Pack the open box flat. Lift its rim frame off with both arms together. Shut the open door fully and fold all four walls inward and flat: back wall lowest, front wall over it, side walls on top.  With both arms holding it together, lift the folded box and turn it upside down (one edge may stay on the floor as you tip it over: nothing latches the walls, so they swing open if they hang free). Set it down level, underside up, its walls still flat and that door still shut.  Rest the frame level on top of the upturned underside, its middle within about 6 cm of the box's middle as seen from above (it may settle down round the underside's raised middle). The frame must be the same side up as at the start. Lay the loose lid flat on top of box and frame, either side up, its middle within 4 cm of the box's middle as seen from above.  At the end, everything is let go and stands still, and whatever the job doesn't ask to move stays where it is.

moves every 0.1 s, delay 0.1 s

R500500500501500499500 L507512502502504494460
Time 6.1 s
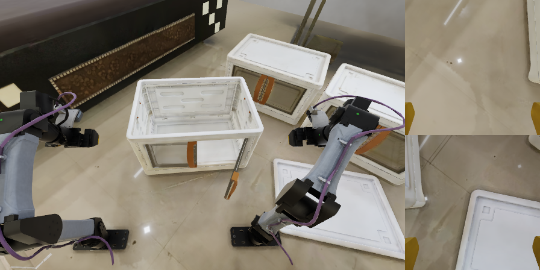C552 R601636351500588547600499502093 L392637348498589546600500504093

L514525503503507488460
R485497499502502499460 L520532504505510484460
R470493497503504500460 L522525507509512482460
R468490496503504499476 L519510509512510486460
R464485495505506499500 L520509510513511485475
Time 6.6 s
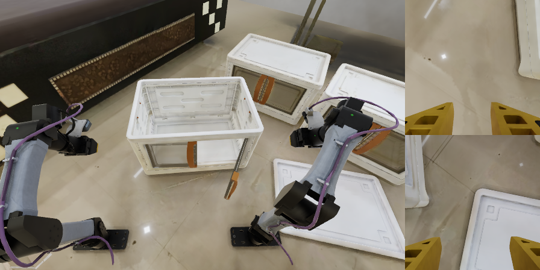C552 R594637351499589546600500502052 L397652347516589543599484497009

R465486495505509499500 L521512510513512484492
R470492496504509500500 L518511508511510486500
R469491496504510499500 L520513509512511485500
R468491496505511499500 L522513510513512484500
R473492497504510499500 L520511508512510486500
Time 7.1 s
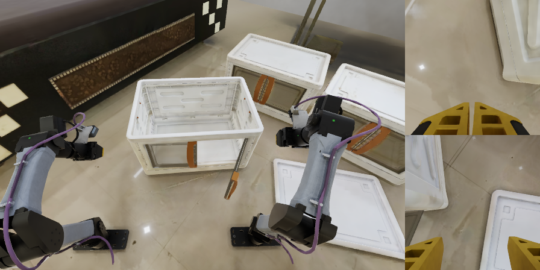C552 R577634349501587550600500498050 L404664349537581546593466486000

R472491496505511499500 L522512509512511485500
R471492496506513499500 L524515510513511484500
R474495497505511499500 L521514508511510485500
R474494496506513499500 L522516509511510485500
R474494497507514499500 L523517512511510485500
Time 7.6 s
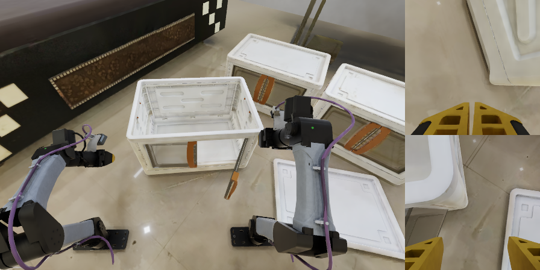C552 R565633347504585552600499493050 L410672350551572548586455476000

R477495498506513499500 L521516509509509487500
R476495497507514499500 L523518509508509487500
R475496497507515499500 L527518510510509487500
R479497497507513499500 L525516508508508488500
R479497497507515499500 L526518508507507488500
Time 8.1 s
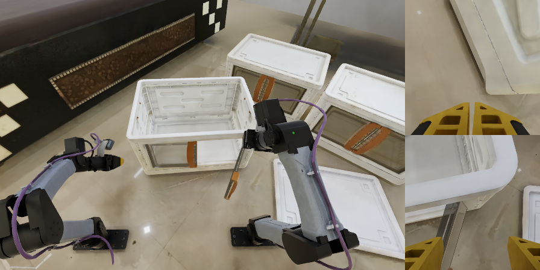C552 R548633345506583555599500490050 L417685352563562546578446466000

R478498497507516499500 L525516511508506487500
R479499497505514498500 L524514509507506488500
R493501499503513498500 L523514507506506488500
R507500499502513497500 L520509509506505489500
R511497497502511497500 L520509507506505490500
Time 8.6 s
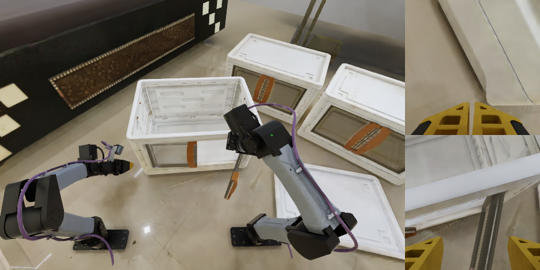C552 R539634345511581558598502480050 L423694354571554546571441460000

R510498496500509496500 L518508505505505490500
R508499496500506496500 L514502504504504492500
R508497497500503496500 L514498501502504492500
R509494497501501497500 L514496497499504491500
R509493496501500497500 L515497493497504491500
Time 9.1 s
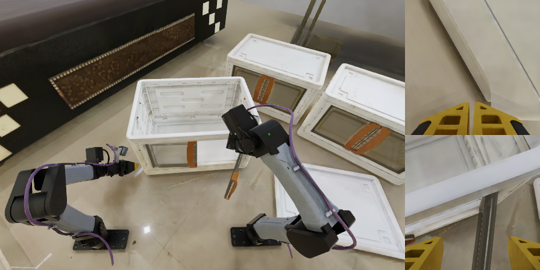C552 R540634345514581557597501475050 L427697356574549546567439456000

R509493496501500497500 L510498494498503493500
R508493496 L505496497500502496500
R508493496 L501495500502502498500
R508493496 L500495500502501498500
R508493496 L501495500502502498500
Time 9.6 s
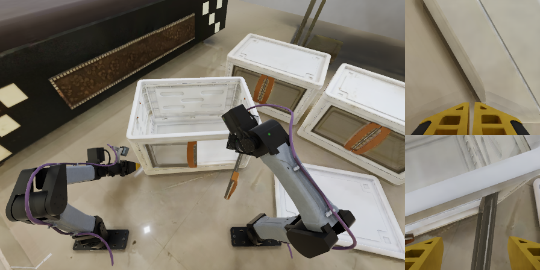C552 R540634345514581557597501476050 L428697356575548545565438457000

R507493496 L502495499502502498500
R506494496 L502495499502502498500
R505496497 L502495499502502498500
R504497498 L502495499502502498500
R504498498 L502495499502502498500
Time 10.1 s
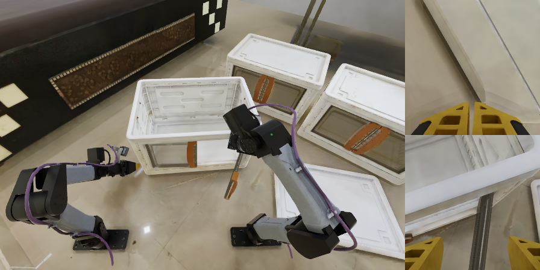C552 R541633345514580558597500476050 L428697356575548545565438457000

R504498498 L502495499502502498500
R504498498 L502495500502502498500
R504498498 L501496500
R504498498 L500497500
R503498499 L500497501
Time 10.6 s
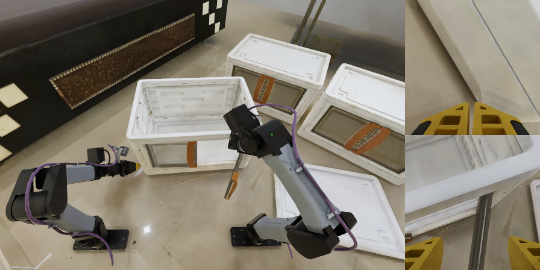C552 R541633344515580558597500476050 L429697355577546544563437455000

R502499499 L500498501
L499498501
L499498501
L499498501
L499498501
L499498501
L499498501
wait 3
R500506500 L509498501
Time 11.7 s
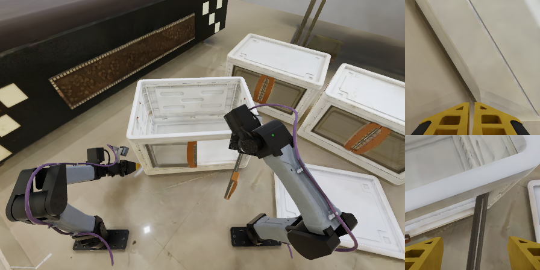C552 R542633344516580558597499475050 L429696355577546544563437455000

R500513500 L517498501
R500520500 L519498501
R498524503 L517500500
R496524507 L510502501499497501500
R495523509503500502500 L508503502499496502500
R495522509503500502500 L507503501499497502500
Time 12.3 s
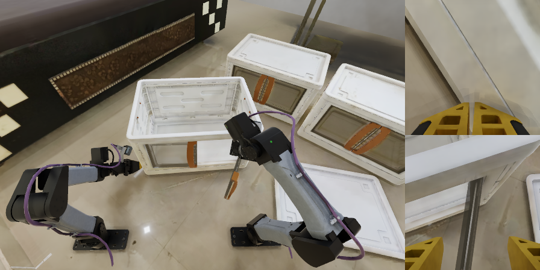C552 R543641342517581556597497475050 L433695356577545545563438454000

R495521509503500502500 L507502500
R494515510503500502460 L507502498
R495510510503500502460 L507501498
R495505509503500502469 L507501497
R495505507502500502488 L507501497
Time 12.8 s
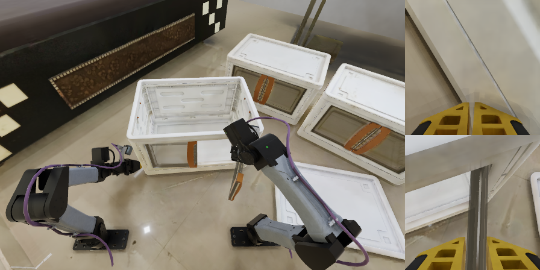C552 R544644342517580557597498474011 L433696357576546546564438455000

R494506507501499501490 L507501497
R495506508501499500490 L507501497
R495506508501499500490 L507501497
R494506499 L505501490
R493506490500498501490 L503500483
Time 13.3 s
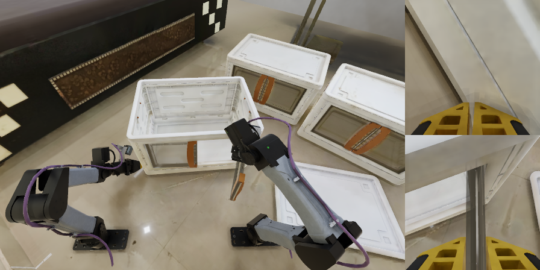C552 R544644342517580557596499473011 L433696357575547547566439455000

R490506479499498501490 L498500473499502498500
R488506469497498500490 L493500467498503498500
R486507465497495500490 L488501463497503498500
R486507464497493501490 L487503460496504497500
R489507468500494503490 L489504461495505497500
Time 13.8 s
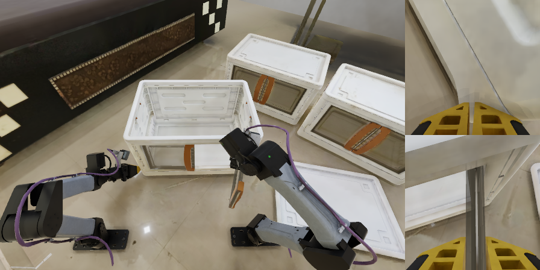C552 R540644331513580558597500478011 L429695347573546550567442454000

R490507473502495505490 L491505463495505496500
R492506480503497507490 L494505468495505496500
R492505486503499508490 L494506472495504496500
R492505494502501508490 L496505480495503497500
R492504498502503508490 L497504486496501498500
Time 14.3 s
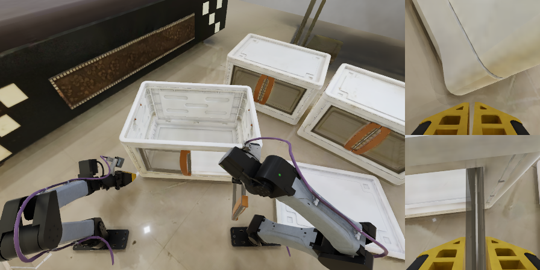C552 R540644323508579561599501486011 L428695340576545546564440452000

R491505501501504508540 L499503490496501498500
R491505501501504508540 L498502492497500499500
R492505501501503507528 L497503493496500499500
R491507501500502504500 L497502494497499499500
R491508502 L497502494497499498500
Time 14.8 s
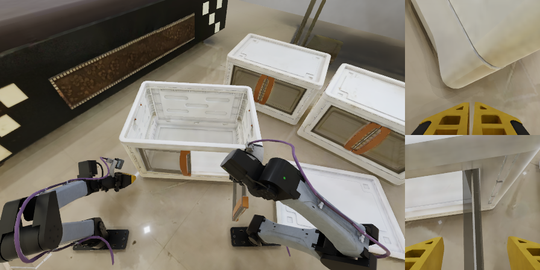C552 R540644323506578562598506483049 L428695338577546544563440452000

R491508502 L497502495497499498500
R492494503502500506500 L484497494496499498500
R491481503506500511500 L471491494496499498500
R491468503509500515500 L463483496497499499500
R491459503511500518500 L465477496497500499500
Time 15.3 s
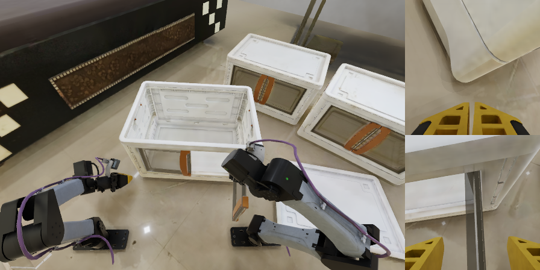C552 R540639323501576565598513483049 L420693340575546548566441453000

R491458503510500517500 L474465496496499502500
R491460504509500515500 L479454499495495504500
R493467509507499508524 L486450503495493506500
R495475513504499501524 L487452505494490508500
R495481517502498496513 L489459506491488507500
